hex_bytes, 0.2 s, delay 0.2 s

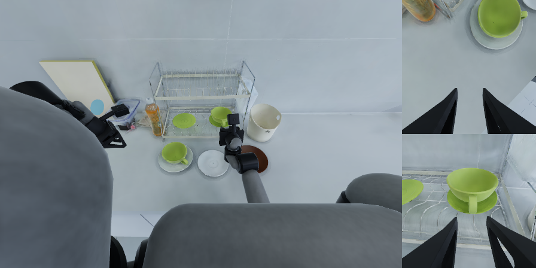R 115 460 483, -13 27 95, 99 0 14, 38. L -293 393 338, 32 93 20, 67 -7 -74, 34. Base. Camera 563, 0 72 70, 100 0 0

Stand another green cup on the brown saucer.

80A8008278008008008DE8008008008008008009D8800800800
